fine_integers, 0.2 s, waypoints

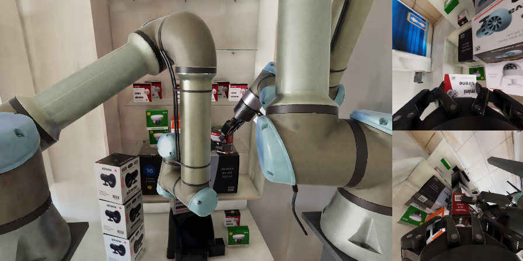R 519 -141 590, 38 44 -82, -76 65 0, 42. L 524 -125 556, 74 -62 -26, 64 77 1, 79. Camera -329 33 856, 96 -7 -27, -7 -100 0
51889,-14124,58992,-10741,23232,3433,4160,52385,-12456,55555,6393,17426,-4826,7946

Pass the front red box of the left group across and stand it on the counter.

51890,-14124,58993,-10741,23232,3432,129,52385,-12456,55554,6369,17417,-4841,4500
